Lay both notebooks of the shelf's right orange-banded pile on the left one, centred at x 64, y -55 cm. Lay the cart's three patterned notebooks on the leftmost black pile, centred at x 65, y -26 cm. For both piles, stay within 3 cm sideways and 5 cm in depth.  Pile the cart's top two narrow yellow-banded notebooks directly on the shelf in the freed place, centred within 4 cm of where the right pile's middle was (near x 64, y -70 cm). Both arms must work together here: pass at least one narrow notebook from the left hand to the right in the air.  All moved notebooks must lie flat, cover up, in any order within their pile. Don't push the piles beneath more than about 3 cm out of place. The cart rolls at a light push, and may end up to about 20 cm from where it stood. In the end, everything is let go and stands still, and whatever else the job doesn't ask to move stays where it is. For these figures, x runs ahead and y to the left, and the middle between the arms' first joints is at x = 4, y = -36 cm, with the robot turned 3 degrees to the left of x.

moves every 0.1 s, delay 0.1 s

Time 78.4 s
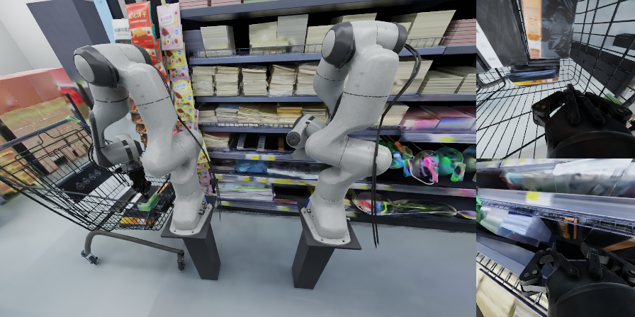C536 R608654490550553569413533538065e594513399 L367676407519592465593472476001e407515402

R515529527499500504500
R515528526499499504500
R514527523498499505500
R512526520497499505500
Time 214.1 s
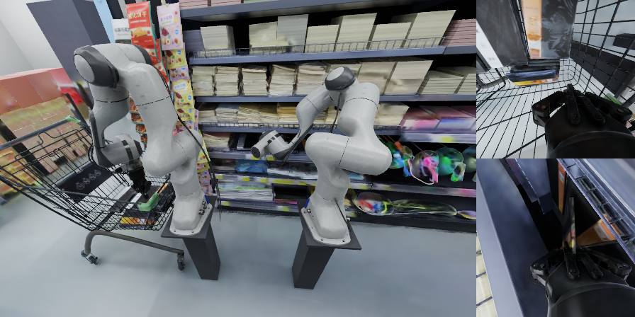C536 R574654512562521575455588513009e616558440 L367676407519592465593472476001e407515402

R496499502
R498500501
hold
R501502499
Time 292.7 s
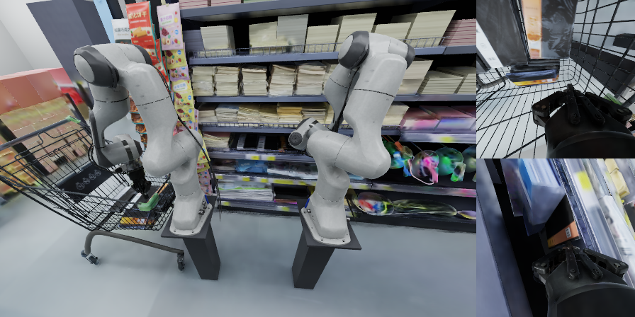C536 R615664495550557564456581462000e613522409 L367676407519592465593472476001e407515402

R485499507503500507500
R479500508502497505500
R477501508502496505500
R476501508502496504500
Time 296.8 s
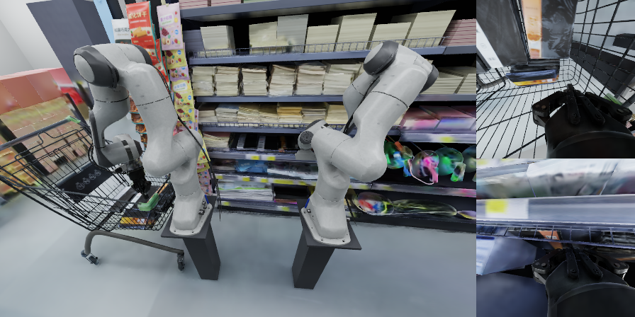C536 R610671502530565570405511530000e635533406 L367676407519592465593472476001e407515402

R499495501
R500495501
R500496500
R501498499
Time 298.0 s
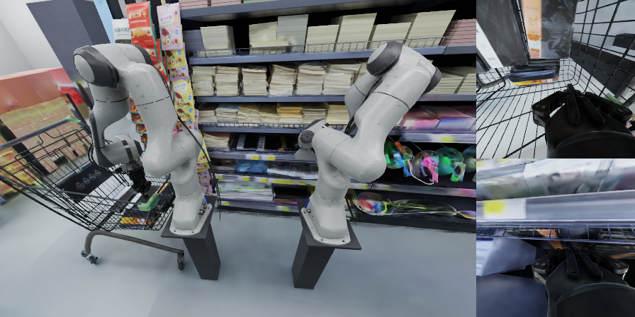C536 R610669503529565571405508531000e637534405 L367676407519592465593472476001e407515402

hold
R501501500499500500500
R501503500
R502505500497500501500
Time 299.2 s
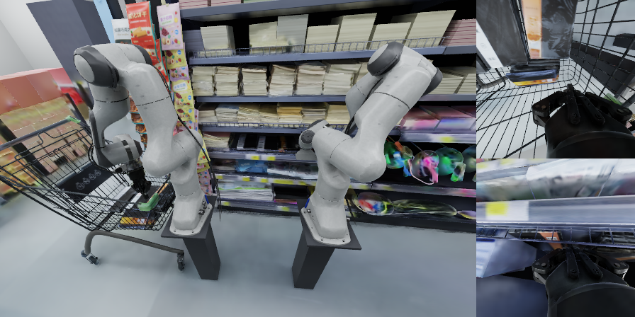C536 R611671502528566570405509529000e638534404 L367676407519592465593472476001e407515402

R505506503498502502500
R504506502
R503506502
R503506502
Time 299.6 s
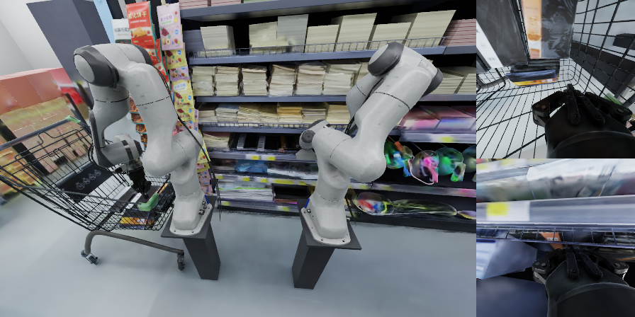C536 R612671502528567569405509530000e638535404 L367676407519592465593472476001e407515402

R503505502
R502505502
R501504502
R501504501
R501503500
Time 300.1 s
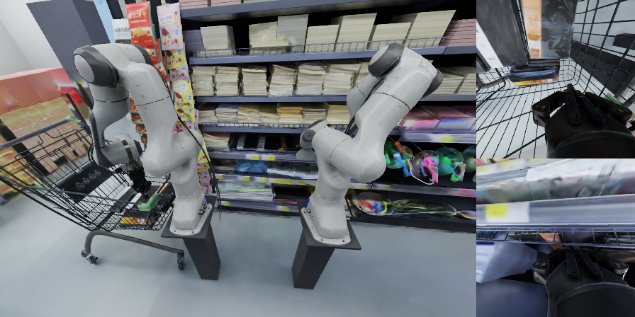C536 R612672502528568568405508531000e639535405 L367676407519592465593472476001e407515402

R501502500
R501502500
R500502500
R500502499
R500502499
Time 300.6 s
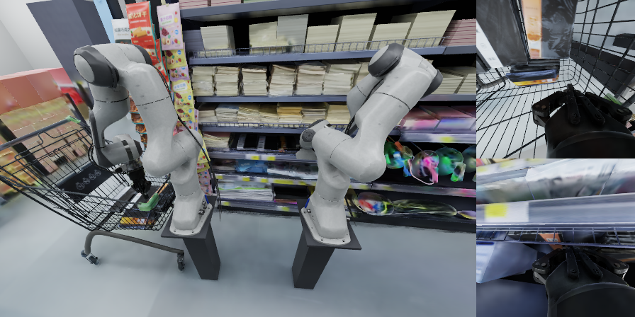C536 R612672503528568568405508531000e639535405 L367676407519592465593472476001e407515402

R500502499
R500502499
R500502499
R500502499
R502502499
R503502499
R505502499
R506502499
R507502498499500499500
R508501498499500498500
R509501498
R510501498499500497500
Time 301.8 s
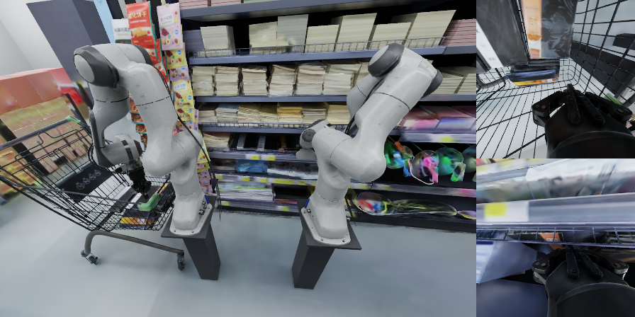C536 R612672503527568568405508530000e639535405 L367676407519592465593472476001e407515402

R510501498500501497500
R510501498500501497500
R510501498500502496500
R510501498500502496500
R510501498500502495500
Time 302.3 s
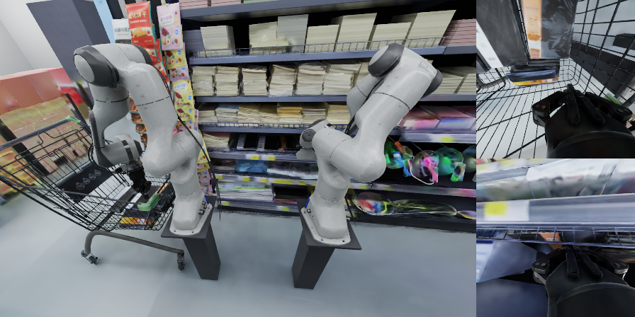C536 R612672503527568568405509530000e639535405 L367676407519592465593472476001e407515402

R510501498500503495500
R510501498500503495500
R510501497500503496500
R510501497500502496500
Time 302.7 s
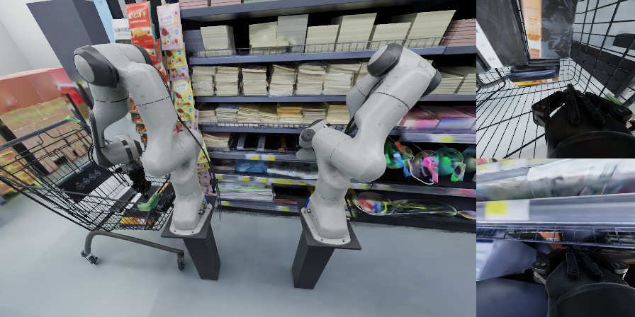C536 R612672503529568567405510530000e638535405 L367676407519592465593472476001e407515402

R510501497500502496500
R510501497501502496500
R510501497501502497500
R510501497501502497500
R510501497501502497500
R510501497501502497500
R510501497501502497500
R510501497501502497500
R510501497501502497500
R510501497501502497500
R510500498501502496500
R511499498501502496500
R511498498501503495500
R511497498501503494500
R511496498502503493500
R511494498503503493500
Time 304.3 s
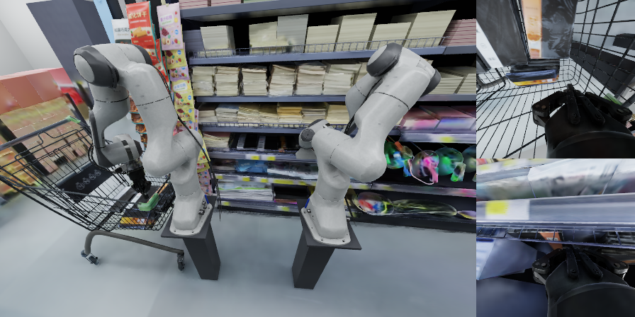C536 R612672503530568567405511530000e638535406 L367676407519592465593472476001e407515402

R511493498503504493500
R511492497504504493500
R511490497505504492500
R511488496506504491500
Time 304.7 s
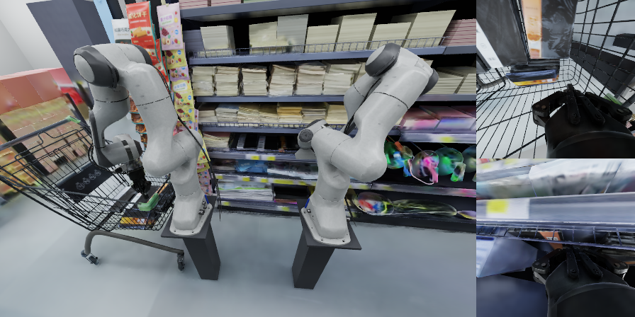C536 R612672503532566568406514531000e637535407 L367676407519592465593472476001e407515402

R511487496506504491500
R511486496507504491500
R511485496507504491500
R511484496508504492500
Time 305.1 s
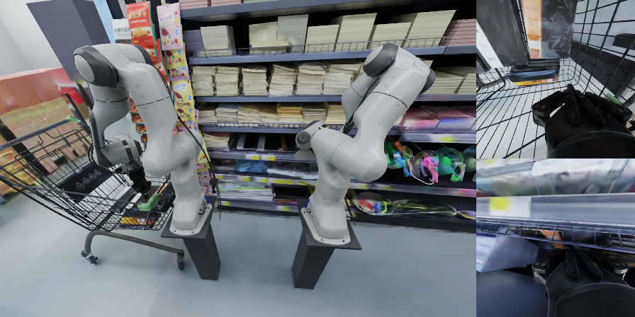C536 R613671503537562569407519533000e636535408 L367676407519592465593472476001e407515402

R511483496508504491500
R511482497509503491500e480486502
R510481497509503490500e478485503
R510480497510503490500
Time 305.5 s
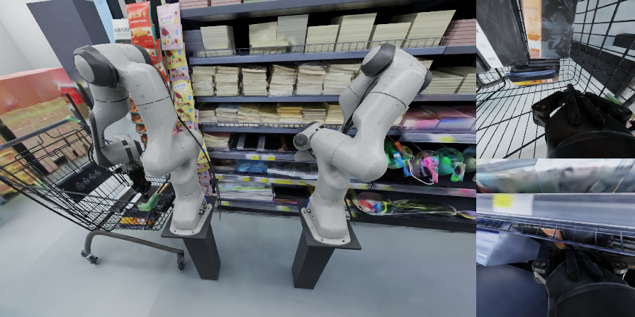C536 R613670503541558570409523534000e635535410 L367676407519592465593472476001e407515402

R511478497510503489500
R510477496510502490500
R505476497510501490500
R502476498509499490500
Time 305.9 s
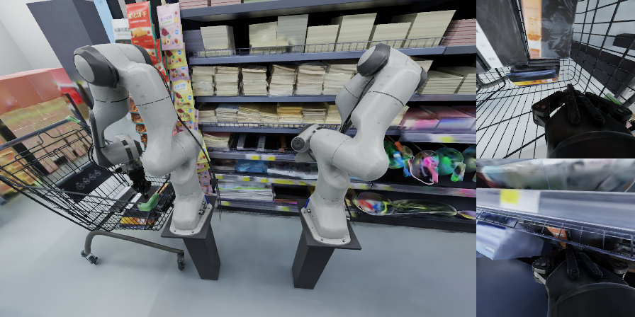C536 R616669503548552571412530537000e632535412 L367676407519592465593472476001e407515402

R500476498509499490500
R500475498509498489500e474484504
R500475498509498489500e473484504
R500475499509497489500
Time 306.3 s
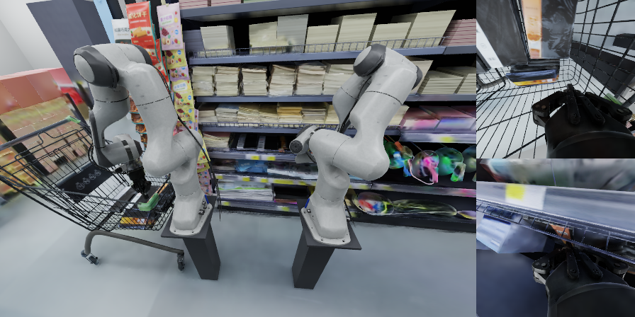C536 R617667503552546572415537537000e630535414 L367676407519592465593472476001e407515402

R499474499509497489500
R500474499509498489500
R499476499508498492500
R498478499507498494500e483487498
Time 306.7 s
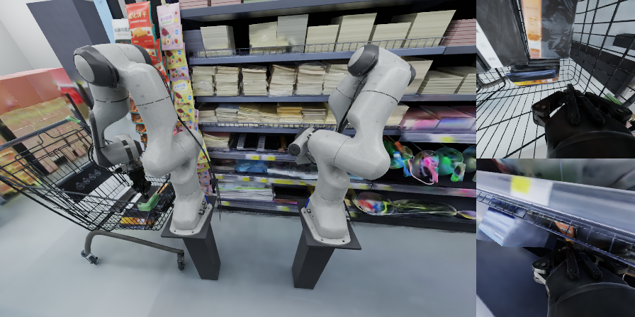C536 R617665503555539574418543538000e627534417 L367676407519592465593472476001e407515402

R497480499506498496500
R498480499506498497500
R498480499506498497500
R498480499506498497500
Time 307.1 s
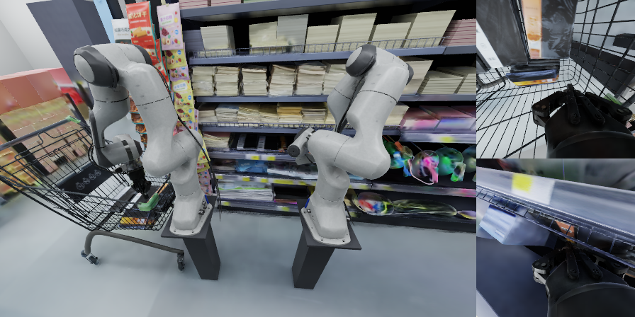C536 R618665503555538574419544538000e625534417 L367676407519592465593472476001e407515402

R497482499505498498500
R496487499504499500500
R496491500503499501500
R497496500
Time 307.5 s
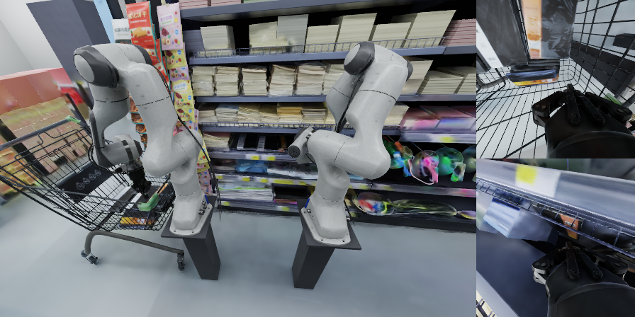C536 R617660502555534576419545538000e623531416 L367676407519592465593472476001e407515402

hold
R499502501
R500503501
R500503501
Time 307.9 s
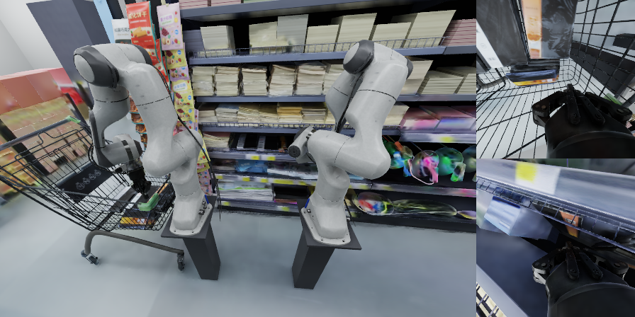C536 R617660502554534577419544538000e622530415 L367676407519592465593472476001e407515402

R500503501
R500503501
R500503501
R501503501
R501503501
R501503501
R501502501
R501501502
R500500502
hold
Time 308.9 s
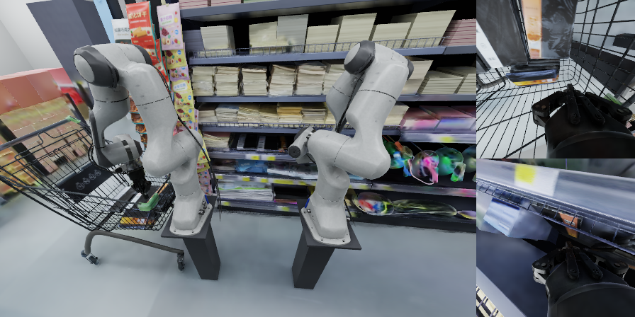C536 R617660502554534577419543539000e623531415 L367676407519592465593472476001e407515402

hold
hold
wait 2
R501496491497499495500
R501491482495498492500
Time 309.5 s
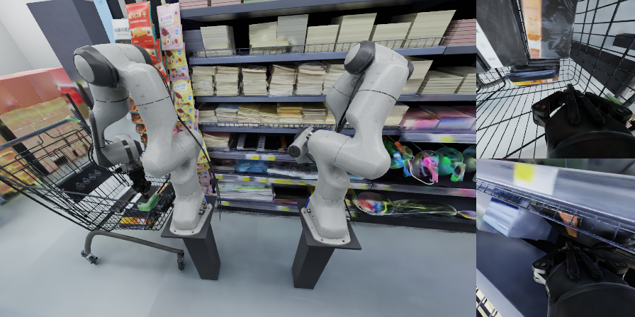C536 R617660502554534577419544538000e622531415 L367676407519592465593472476001e407515402

R502486473493497488500
R505481466491496486500
R506481471493498488500
R508481471493498489500
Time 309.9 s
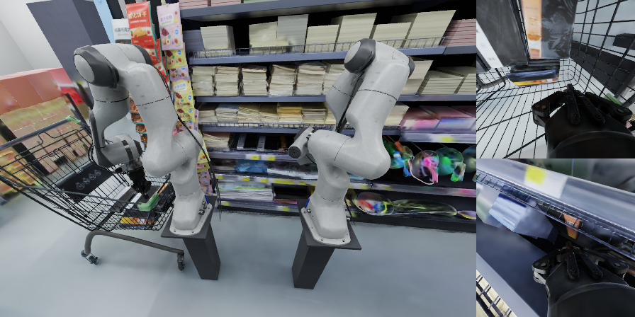C536 R616658496555534576422555532000e620527413 L367676407519592465593472476001e407515402

R508483473492498489500
R507486473491498490500
R507489477492498492500
R507490480493498493500
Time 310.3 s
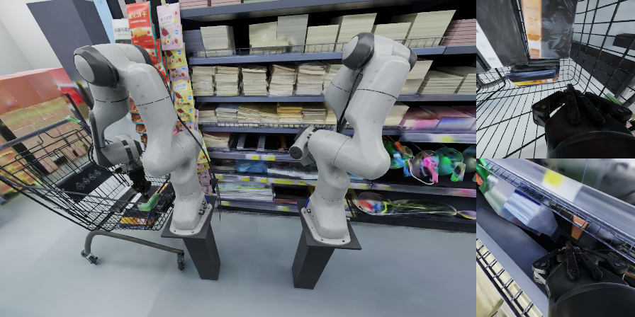C536 R617655491556534576427563526000e615523409 L367676407519592465593472476001e407515402

R507491481493499494500
R507492482493499494500
R507493482492499494500
R507493482492499494500
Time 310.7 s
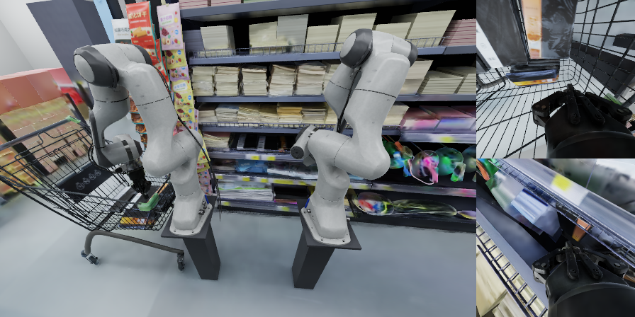C536 R618654489556535575429567522000e612520406 L367676407519592465593472476001e407515402

R507493483493500494500
R506494486495500496500
R505495488496501497500e478489488
R504496490497501498500e481491490
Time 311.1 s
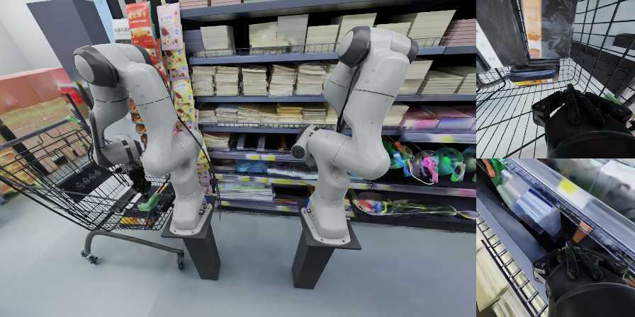C536 R619653487557536574432571518000e609518404 L367676407519592465593472476001e407515402

R504497491497501499500
R503497493
R502497493
R502496494
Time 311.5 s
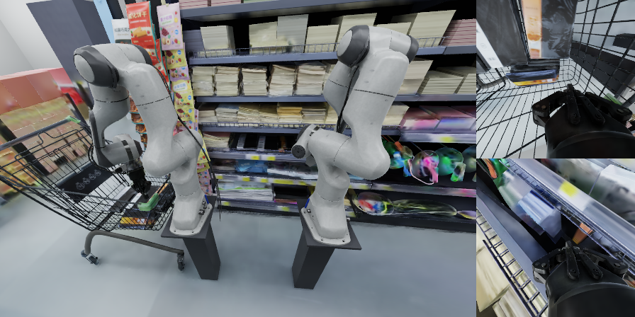C536 R619653485557537573432571517000e606517403 L367676407519592465593472476001e407515402

R501497496
R501498498
hold
hold
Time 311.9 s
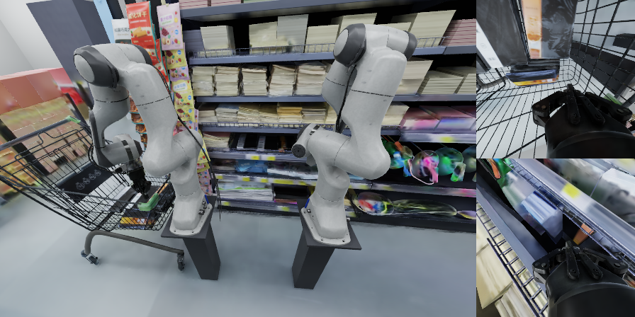C536 R620652484558537573433573516000e604516401 L367676407519592465593472476001e407515402

R500502500
R499502500
R499502500
R499502501
R499502501
R499502501
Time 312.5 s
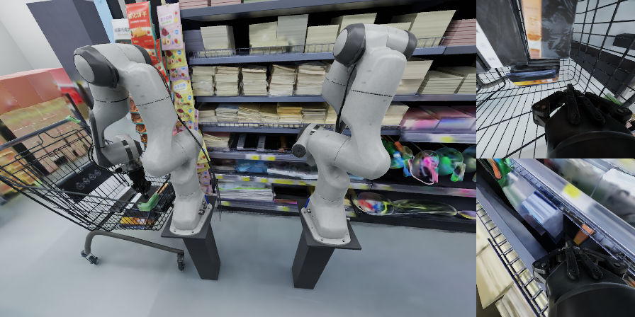C536 R620652484558537573433572517000e604515401 L367676407519592465593472476001e407515402

R499502501
R499502501e518505502
R499502501e533508500
Re546512498
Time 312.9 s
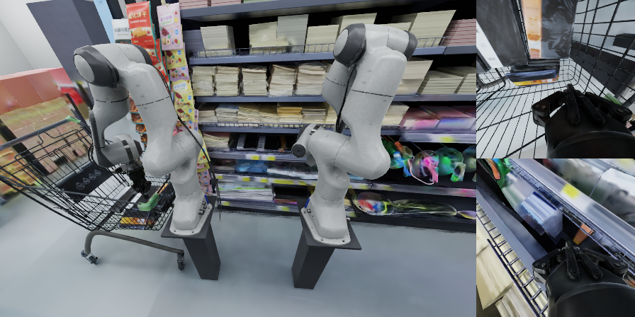C536 R619652484557538573431571517000e607516401 L367676407519592465593472476001e407515402

R503501501e554516497
R503501501e558520496
Re558522495
Re556524492
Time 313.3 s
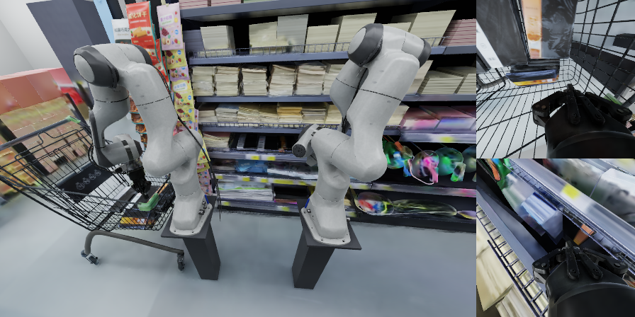C536 R620653484558537573432572517000e619520400 L367676407519592465593472476001e407515402

R497500500e552525491
R497500499e543522491
R498500498
R499500498
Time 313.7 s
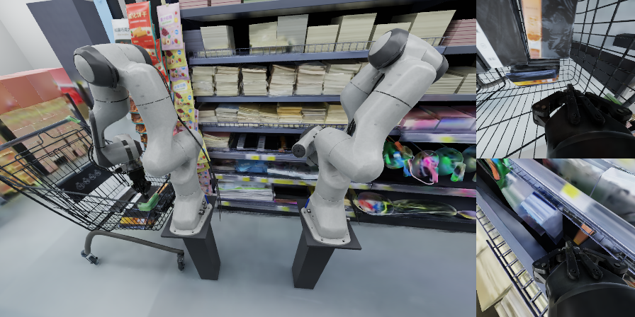C536 R620653485558538573432571517000e632526398 L367676407519592465593472476001e407515402

R500498499
R500497499
R501497499
R502498499
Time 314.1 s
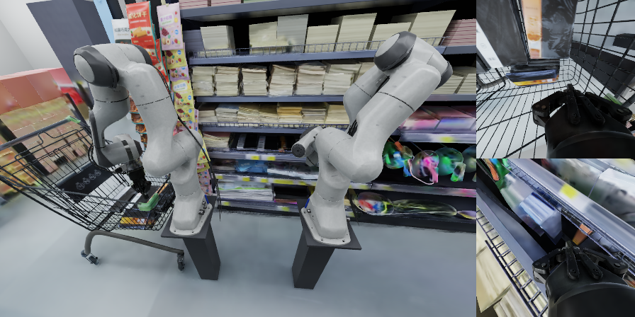C536 R619653485557538573432571517000e635528397 L367676407519592465593472476001e407515402

R503498499
R503498499
R502499499
hold
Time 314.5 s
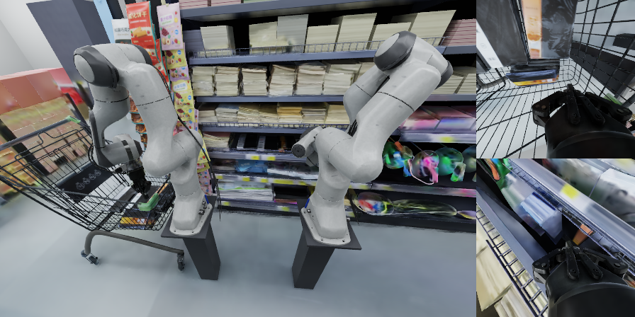C536 R620653484558537573432572517000e635528396 L367676407519592465593472476001e407515402

hold
hold
hold
hold
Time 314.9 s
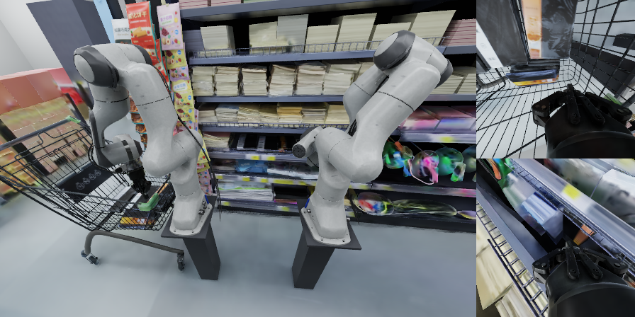C536 R620652484558537573433572517000e634527395 L367676407519592465593472476001e407515402

hold
R499499499501504508500
R499498496502509515500
R502497492502513521500
R506497487501515524500e510494461
R510496483500515526500e513496450
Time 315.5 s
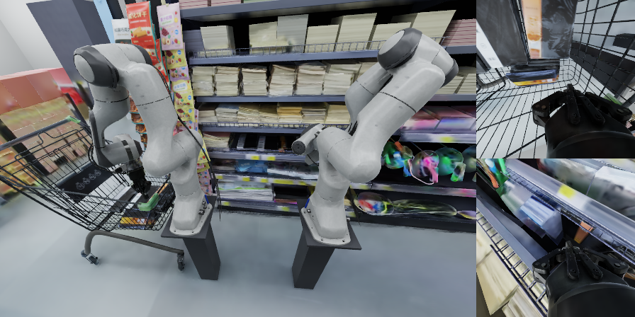C536 R620651483558543570425562524000e635526389 L367676407519592465593472476001e407515402

R512495481500515527500
R519492476500515527500
R523489472500514528500
R530488473501511525500
